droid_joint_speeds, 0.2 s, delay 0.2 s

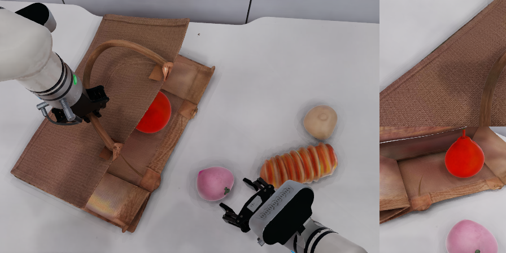R joints 19 94 33 97 -162 29 24, 317 -47 68, 44 53 -72, 77 -64 0, 55. L joints -83 -69 3 -60 -130 48 129, 425 216 159, 9 -8 -99, 49 -86 12, 13. Camera 162 31 937, 31 2 -95, 7 -100 0

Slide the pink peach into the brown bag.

[0.01, 0.21, -0.02, -0.40, -0.04, -0.18, -0.09, 0.00, 0.00, 0.00, 0.00, 0.00, 0.00, 0.00, 0.00, 1.00]
